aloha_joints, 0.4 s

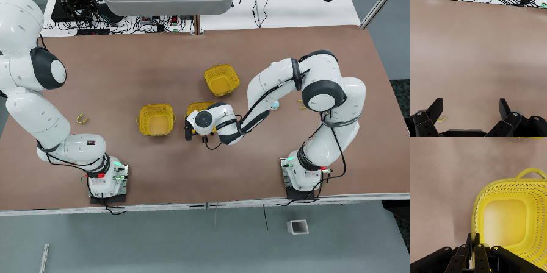R joints 42 21 33 -128 -44 143 19, 167 -7 79, 23 0 -97, 97 2 23, 7. L joints 0 10 -1 -84 0 97 -5, 630 534 432, 4 -2 -100, 8 -100 2, 88. Camera -303 -4 1197, 37 -1 -93, -3 -100 -1
[0.001, 0.178, -0.021, -1.458, -0.009, 1.692, -0.084, 1.00, 0.732, 0.374, 0.569, -2.236, -0.762, 2.489, 0.327, 0.07]

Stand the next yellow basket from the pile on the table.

[0.001, 0.178, -0.021, -1.458, -0.009, 1.692, -0.084, 1.00, 0.743, 0.392, 0.564, -2.205, -0.769, 2.481, 0.331, 0.00]
